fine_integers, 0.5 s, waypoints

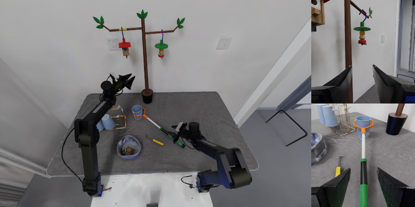R 323 -153 123, 57 70 -42, 77 -64 -1, 49. L 586 110 398, 64 -73 24, -75 -66 2, 39. Camera -125 -22 880, 68 -3 -73, -4 -100 1
32277,-15347,12267,-20986,-9828,-13283,4859,58558,10952,39766,14723,-6524,18705,3868

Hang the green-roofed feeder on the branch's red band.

done
